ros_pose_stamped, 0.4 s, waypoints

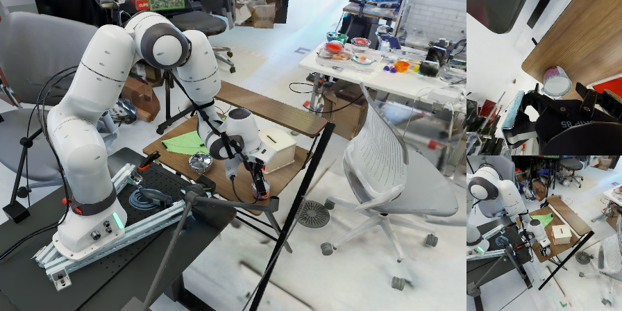R 486 -272 46, 18 -18 -97, 71 70 1, 90. Camera -321 -773 975, 61 48 -64, 62 -79 0
pose: {position: {x: 0.4861, y: -0.2723, z: 0.0457}, orientation: {x: 0.382, y: 0.915, z: -0.047, w: 0.121}}
gripper: {position: 0.0903}

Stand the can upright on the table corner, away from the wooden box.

pose: {position: {x: 0.4758, y: -0.2663, z: 0.1262}, orientation: {x: 0.383, y: 0.916, z: -0.048, w: 0.107}}
gripper: {position: 0.0908}
